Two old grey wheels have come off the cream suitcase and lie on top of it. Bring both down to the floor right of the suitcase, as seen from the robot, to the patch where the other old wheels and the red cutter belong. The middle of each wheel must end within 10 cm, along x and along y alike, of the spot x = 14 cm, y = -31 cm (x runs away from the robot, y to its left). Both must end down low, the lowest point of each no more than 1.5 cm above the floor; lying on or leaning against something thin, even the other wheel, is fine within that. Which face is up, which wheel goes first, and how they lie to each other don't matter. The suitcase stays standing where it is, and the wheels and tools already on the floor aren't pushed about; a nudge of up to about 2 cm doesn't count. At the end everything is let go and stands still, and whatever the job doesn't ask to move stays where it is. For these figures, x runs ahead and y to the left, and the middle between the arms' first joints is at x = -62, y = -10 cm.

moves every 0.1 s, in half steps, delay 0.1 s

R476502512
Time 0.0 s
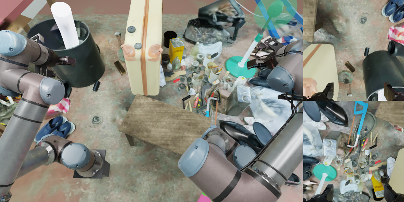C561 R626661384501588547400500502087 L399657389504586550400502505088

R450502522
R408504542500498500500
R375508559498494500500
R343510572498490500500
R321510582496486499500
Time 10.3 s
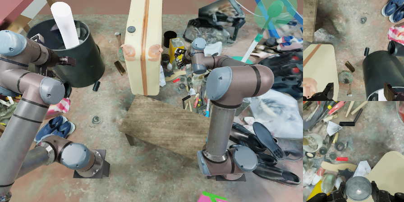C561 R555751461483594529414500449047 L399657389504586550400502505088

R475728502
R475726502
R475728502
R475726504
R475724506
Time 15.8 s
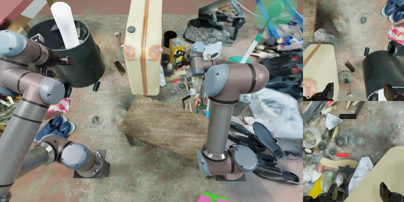C561 R555751466480592534413500450077 L399657389504586550400502505088

R525272510517504509505
R525272510517504509500
R525272510517504509500
R525272510517504509500
R516274511517504509500
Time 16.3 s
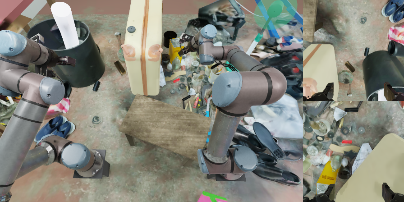C561 R558717467477588542413500451082 L399657389504586550400502505088

R508274513517504509500
R479280517517504509500
R450286520517504509500
R405316525517502509500
R364344529517502509500
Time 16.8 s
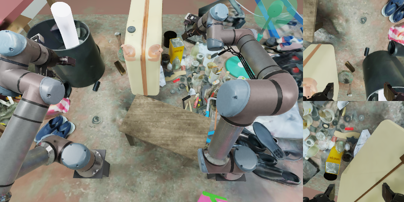C561 R557684470474583550412500453083 L399657389504586550400502505088

R331388529515502508500
R306428531513502508500
R290462533511502508500
R282484534511502506500
R278498533509502506500
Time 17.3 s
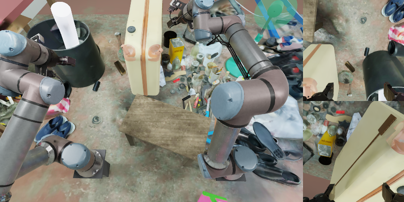C561 R533667474471577556411500454083 L399657389504586550400502505088

R276506533507502505500
R282516532506502503500
R288522531
R307532526
R324542522
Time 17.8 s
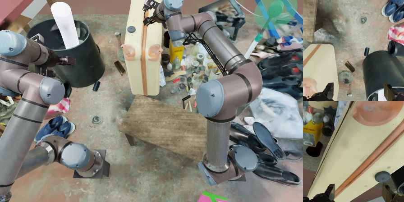C561 R500668479470575560411500455083 L399657389504586550400502505088

R349546518
R370550515
R397548512
R418544509
R444534507
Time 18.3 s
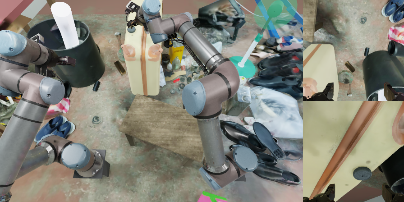C561 R478674481470574560411500455083 L399657389504586550400502505088

R465524504
R479514503
R489510502
R493508503
R496506501
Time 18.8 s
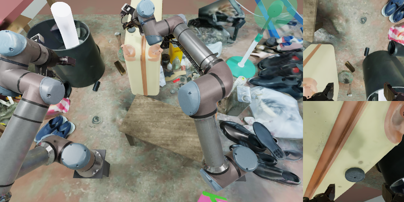C561 R473676482470574560411500455083 L399657389504586550400502505088

R498506502
R498506502
R500506502
R500506502
R500506502
R500506502
R500506502
R500506502
R500504502
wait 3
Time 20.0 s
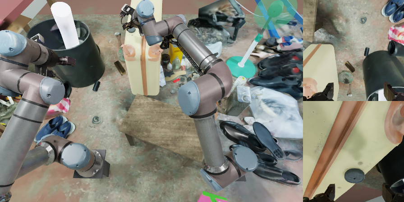C561 R473677482470575560411500455083 L399657389504586550400502505088

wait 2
R495512515
R491528531
R486548550
R480564564
R477568565
R478566563
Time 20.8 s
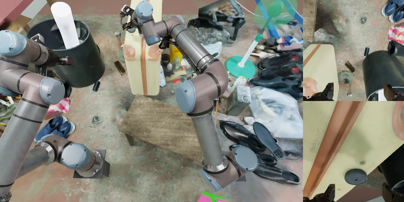C561 R471682487470574560411500455083 L399657389504586550400502505088

R480556551
R483548542
R488534526
R493524517
R497516508500500500460
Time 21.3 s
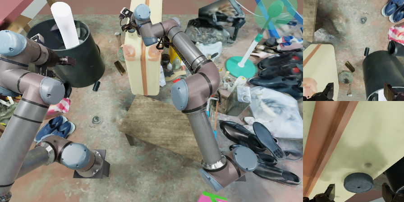C561 R468690495470574560411500455083 L399657389504586550400502505088

R497510504500500500460
R500506502500500500460
hold
R500504500500500500460
R500502500500500500460
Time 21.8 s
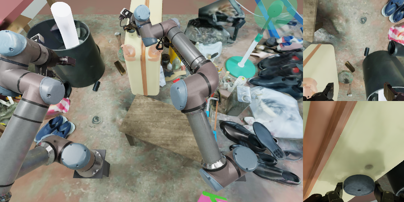C561 R468691496470574560411500455057 L399657389504586550400502505088

R500502500500500500460
R500502500500500500460
R500486498500500500460
R502468498
R511440494
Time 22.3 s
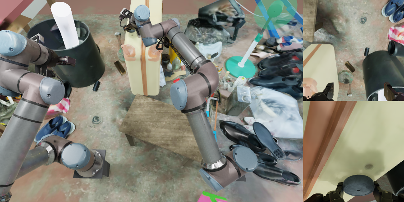C561 R468691496470574560411500455055 L399657389504586550400502505088

R518414489
R531404483
R538398478
R540412476
R540426478
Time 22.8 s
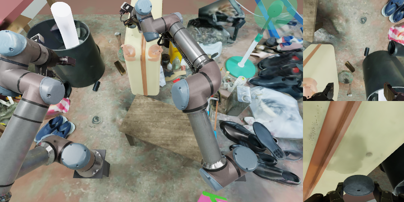C561 R471680494470574560411500455055 L399657389504586550400502505088

R529450482
R520466487
R511478492
R507486495
R505490497
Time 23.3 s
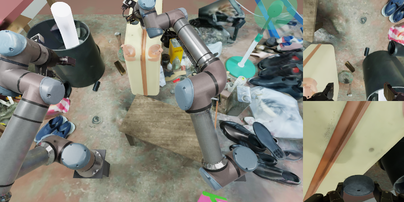C561 R475674492470574560411500455055 L399657389504586550400502505088

R503492496
R503494496
R501494496
R500496498
R500496498
R500496498
R500496498
R500496498
R500496498
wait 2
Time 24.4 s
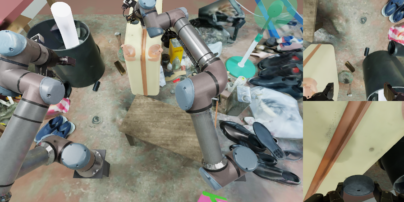C561 R475673492470574560411500455055 L399657389504586550400502505088

hold
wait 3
R523500498
R547500496
R592496493
R629494489
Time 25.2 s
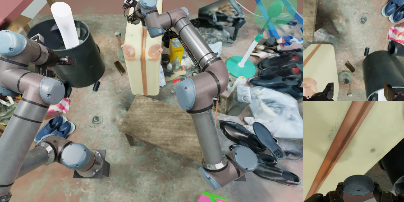C561 R477673491470575560411500455055 L399657389504586550400502505088

R667492484
R692490480
R708490477
R719490477
R723492475500502500490
